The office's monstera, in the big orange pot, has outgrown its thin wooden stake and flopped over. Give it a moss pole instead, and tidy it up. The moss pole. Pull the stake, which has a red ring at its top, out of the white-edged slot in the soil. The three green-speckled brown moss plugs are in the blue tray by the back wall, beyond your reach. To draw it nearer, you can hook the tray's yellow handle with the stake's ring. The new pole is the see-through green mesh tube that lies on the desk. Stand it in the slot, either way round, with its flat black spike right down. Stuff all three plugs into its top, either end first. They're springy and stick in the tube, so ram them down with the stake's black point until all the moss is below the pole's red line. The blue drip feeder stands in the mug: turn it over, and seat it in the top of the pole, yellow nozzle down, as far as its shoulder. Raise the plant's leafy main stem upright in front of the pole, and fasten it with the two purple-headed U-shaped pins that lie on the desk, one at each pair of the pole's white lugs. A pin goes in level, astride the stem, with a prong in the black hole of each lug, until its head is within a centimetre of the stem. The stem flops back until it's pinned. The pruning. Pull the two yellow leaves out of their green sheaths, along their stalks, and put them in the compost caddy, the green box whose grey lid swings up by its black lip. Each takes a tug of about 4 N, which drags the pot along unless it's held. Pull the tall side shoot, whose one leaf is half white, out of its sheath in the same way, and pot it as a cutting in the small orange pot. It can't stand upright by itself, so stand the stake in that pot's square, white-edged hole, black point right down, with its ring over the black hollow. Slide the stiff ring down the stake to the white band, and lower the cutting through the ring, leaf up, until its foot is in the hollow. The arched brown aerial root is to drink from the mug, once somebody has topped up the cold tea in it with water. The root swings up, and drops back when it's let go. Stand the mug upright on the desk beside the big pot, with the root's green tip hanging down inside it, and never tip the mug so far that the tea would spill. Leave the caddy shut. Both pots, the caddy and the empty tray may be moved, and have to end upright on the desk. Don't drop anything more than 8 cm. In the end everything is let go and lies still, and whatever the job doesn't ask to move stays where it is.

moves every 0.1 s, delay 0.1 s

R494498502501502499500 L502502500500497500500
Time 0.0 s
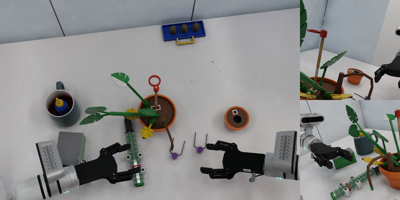C569 R534743300410539519530525592062e578689246 L489740300592521534538477411062e434687239

R488496503502504498500 L504505501500495501500
R476492504503507496495 L509509500499491501500
R469489507504508494495 L512511501499488501500
R471488507505508496500 L512510498499489501500
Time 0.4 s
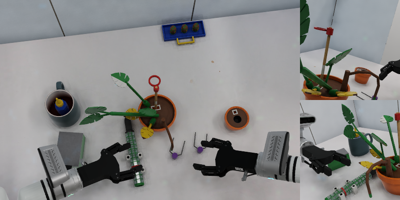C569 R525740303415544527538518591058e572691238 L491743301586523545549478416062e439690230

R481487511504506495494e505500469 L511507499500489500495
R483486517504504492494 L503506505501485500495
R481482520506502492500 L502508504501485500500
R485484523505497493492 L500506504500484499500
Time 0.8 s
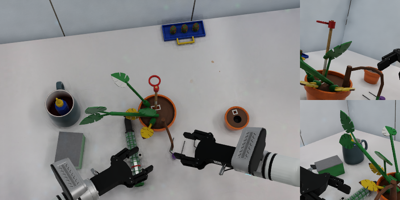C569 R516734309420550535545509589052e573691231 L496746301578523558562479424058e444692216

R490484528503492492493 L501505503499484498500
R493485528503491492495e531492543 L499504503500486499500
R494487529503489493492e532485550 L498503502497487499493
R499490534501489492493 L498502502495487498493
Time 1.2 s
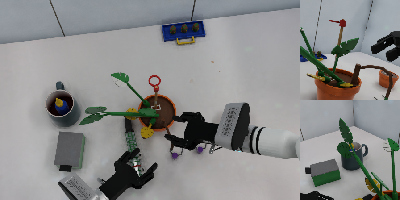C569 R512729319422556527534504594043e579688245 L497748302567523571575478437055e446691206

R497488533501490492500 L497502501495488498500
R493485530501490492500 L496502501492490499500
R492484531499490490500 L496500500489491499500
R491483528500492492500 L495500499491493501500e488494483
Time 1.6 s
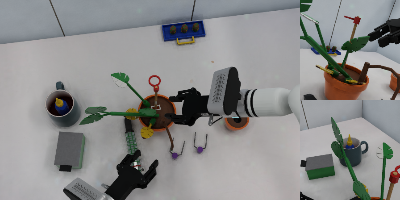C569 R510725331426566515522502598039e582679265 L498748302557529577582468452051e445689199

R493483520501494494500 L493502497488494503495e469493489
R496488513500496494500 L490503497484493503495
R497492508501498496500 L488502497484495506495
R499496503 L487502496484496508500
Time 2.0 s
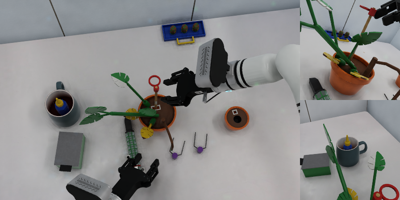C569 R508720337430570512516500599039e579670277 L499748300551546573585459467046e431686202

L482502499484496510500
L485503498482495509500
L493501496483496508500
L498499494484496508500
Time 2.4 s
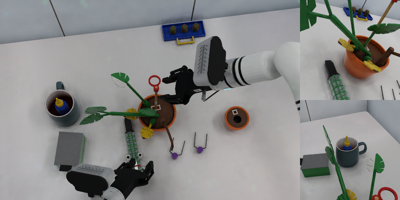C569 R508720337430571512516500599039e579670277 L494749298539568562591463483045e414681227

L499499492484495509500e517501535
L501499492484495509500e524504531
L504500488484494508500
L504499489486494509500
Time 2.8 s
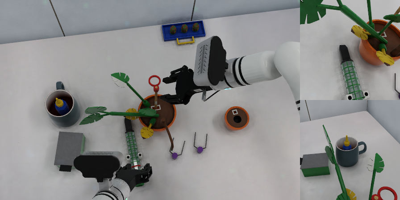C569 R508720337430571512516500599039e579670277 L491749295523585547597474499045e421680242

L505500489487494510500
L505500490489495509500
L505499491492496506500
L503499493494496506500e520491521
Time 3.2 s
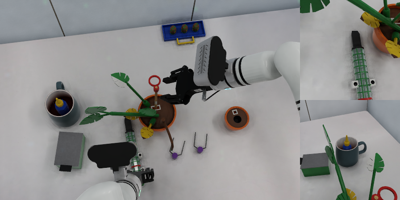C569 R508720337430571512516500599039e579670277 L492749292509593535599487510045e434680252

L502500494494496506500e520489523
L502499496494498507500
L502499496495498505500
L503499495496498504500
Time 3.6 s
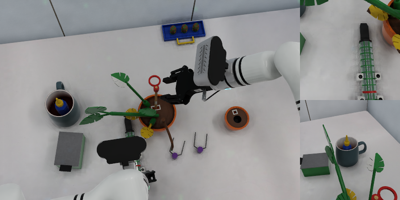C569 R508720337430571512516500599039e579670277 L491749290499596527599497516045e441677259

L501500496497497504500e511489515
L502500497498499502500e505489513
hold
hold
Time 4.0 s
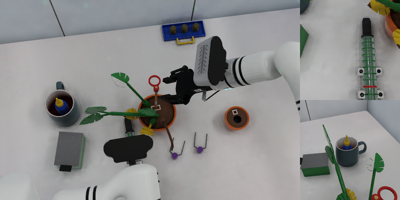C569 R508720337430571512516500599039e579670277 L492749289495597524598501518045e444675262

hold
hold
R495506500500500500491 L500505501
R491511501500500500491 L500510501
R487514500500500501488 L498516500500499499495
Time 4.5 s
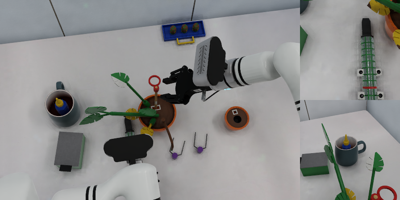C569 R507722337431571512516500599031e578670277 L492751289495597524598500518045e444675262

R486511500500500501492 L499517500500499499495e495497503
R488510499500499500495 L498516500e496494506
R490506500 L499510503
R492504500 L499508501
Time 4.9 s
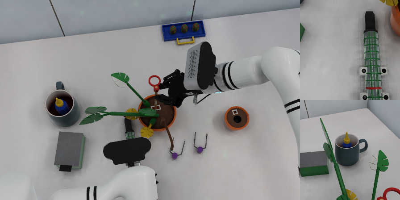C569 R503726338431571512516499599024e576671277 L491757289496597524598500519041e443675262

R494503500 L500508500
R495503500 L500507499
R495502500 L501506499e499494506
R495502500 L501506499e499492508
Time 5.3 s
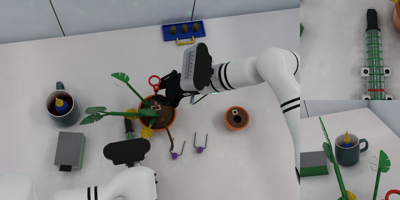C569 R502727338431571512516499599024e574671277 L491760289496597524598499520041e443674262

R496501500 L500503502
R497500500500500500476 L499503501
R498500500500500500476 L499504500
R498499499500500501487 L500504499
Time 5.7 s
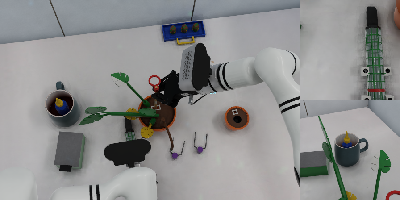C569 R502728338431571512516500599005e574671277 L491761290496597524598499519041e443673264

R498499500500500501495 L500502499501500500460e499495505
R499499500500500500495 L501501499501500499460e499494505
R500500500500500500495 L500499501500501500472
L499500501500500500475
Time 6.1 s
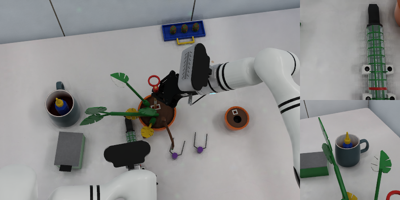C569 R501728338430571512516499599005e574671277 L491762289496597525598499519025e443672265

L500500500500500500475
L500500500500500500475
hold
hold
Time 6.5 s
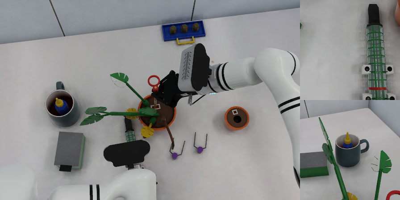C569 R501727338430571512516499599005e574671278 L491762289496597525598499519025e443671265

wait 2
R500495500 L499498500
R500489500 L499496500
R500476501 L491493501500503500490
R501466501 L484490503500505500490
R501476501 L484494503e485490506
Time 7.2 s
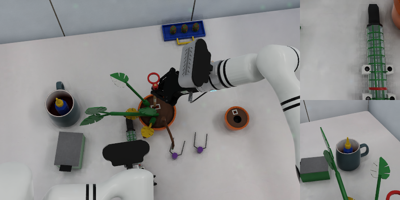C569 R501719337430570511516500599005e575670279 L489759290498597525599499515025e439670266

R502478501 L479497501500505501490e478490503
R501471501 L473497499500510500490
R500474503 L474498500500506500490
R504483507501503501495 L472500497501507501490
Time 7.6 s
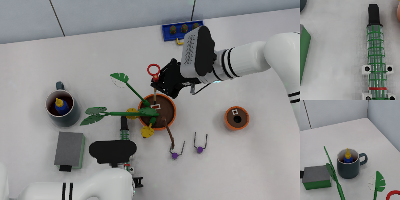C569 R501709338430570512516500599005e576667281 L480758289499597524600499505025e429666266

R509485512501507501495 L470501492501512500490
R508490510501505501495 L475502495500507500490
R511501517502508501495 L479502496500505501490e477502483
R517508526502514503495 L482504489500509500490e476505478
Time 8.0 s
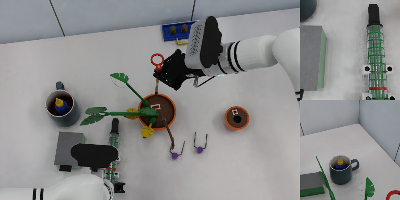C569 R503706343430568519525499597005e578667280 L472759286503597525600500491025e419663262

R513507519502511502495 L484505489500505500490
R513509518501510502495 L490504495500502500490
R515509525502513503495 L496504498
R515510521501512502495 L496505497500501500490e496509488
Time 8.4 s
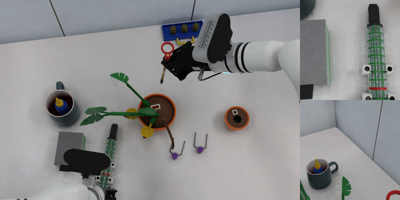C569 R510709353432565534543497590005e579671277 L468761283504597524599499485025e414665257

R513510520501511502495 L498503499e498511487
R515510526502514503495 L500503499
R515511523501512502495 L500502500
R514512522501512502495 L500501501500500500514
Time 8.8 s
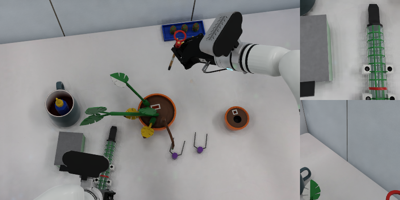C569 R515712362436562545556497583005e579674274 L467762282504597524599500485025e413667254

R516511527502514503495 L501500501500500500510
R513511521502512502495 L501500501500500500509e500507492
R513511522502513502495 Le500508491
R513511525502515503495 L499502498
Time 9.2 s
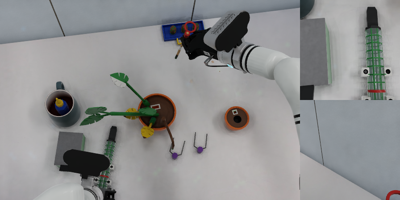C569 R521716373444557560572497569005e576676271 L467762283504597524599500484034e413668253

R510509517501511502495
R507508514502510502495
R509507517502512502495
R508509515501511502495e496502498
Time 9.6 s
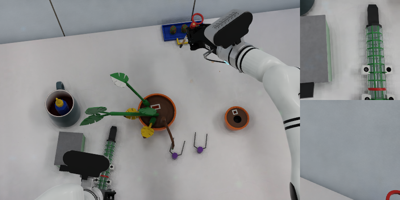C569 R526719381454554571584499555005e573678270 L467762283504597524599500484034e413669252

R502503508501505501495e503499500
R504501508502505500495 L500499500502500500500e499506491
R508502510502508501495 L500499500503500500500e498508488
R504505507501507500495 L501500498
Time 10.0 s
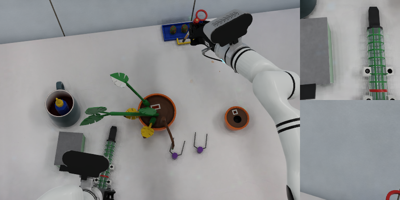C569 R528721385461552576589499546005e571679269 L467762283504596526599500485034e413670251

R501503505501505500495 L501499500502500499500
R500501505501504500495e501499501
R500501504e505498502 L499500500502500500500
R505500505501503499495 L499499501506500499500
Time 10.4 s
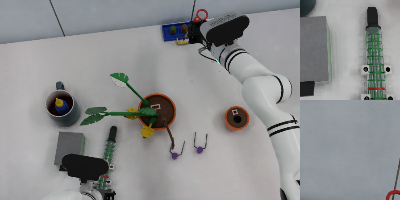C569 R528722386465551579591500541005e569679269 L467762283505596528599500485034e412672247

R505499506501504500495 L501498500510500498500
R500501504501504501495 L501497499511500498500e495515466
R499501502 L501497500514500498500e495517453
R498501500e508498502 L501499499517499496500
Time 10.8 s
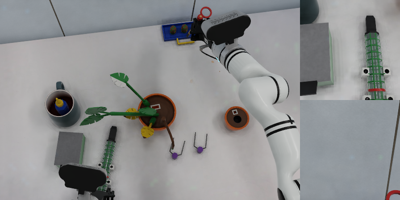C569 R530722388469550581594500535005e569679269 L467761284506590543599501484034e411675237

Re511497504 L501499498517499496500
R506499502 L499499499516500497500
R504500501 L500499499512500498500e506507446
L500499499508500499500e509505450
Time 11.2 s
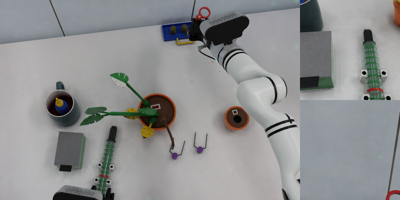C569 R530722388469549581594500535005e571679269 L467761284510578561599501483034e410679220

L501499497503499498500
Re505498502 L502499498
Re505498502 L500498501
R503499501 L501498501
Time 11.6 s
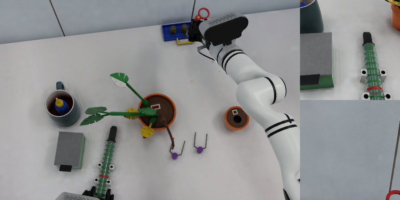C569 R529722388469550581593500536005e571679269 L467761283511577563599499484034e412680211

hold
hold
hold
hold
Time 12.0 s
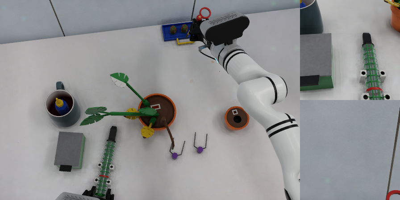C569 R530722388469550581593500536005e571679269 L467761283511577563599499484034e412680211

hold
hold
R500502500 L499502501
R500504499 L499504501501501501500
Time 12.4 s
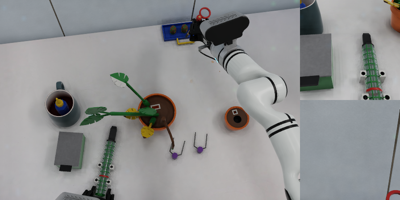C569 R530722388469549581593500536005e572679269 L467761283511576564599499484034e412680210

R500511499 L500503501501501501465e506502487
R499516498500500499495 L502501499500500500465e507502483
R497516498 L502501498499499499476
R495512499e503496504 L502501499500500499475
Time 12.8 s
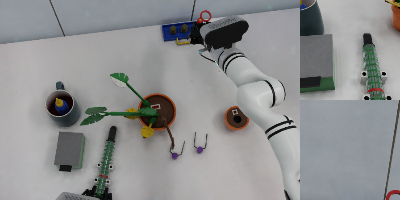C569 R530727388470550581594499535005e572679269 L467761284510576564599501484025e414680207

R497508496499498500495e509497502 L501501499500500499475
R503503494 Le505501489
R504501487499497500495 Le506501487
R503502480498496499495 L501501498
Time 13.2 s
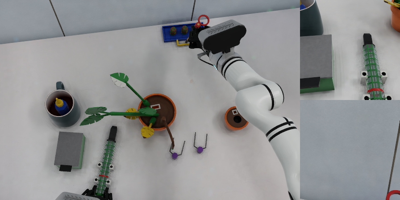C569 R529729385467550580592499539005e575679268 L467761284510576565599500484025e414681205

R507503477497496499495
R507503475497495499495
R507503473497494499495
R508502473497495499495 Le506501489
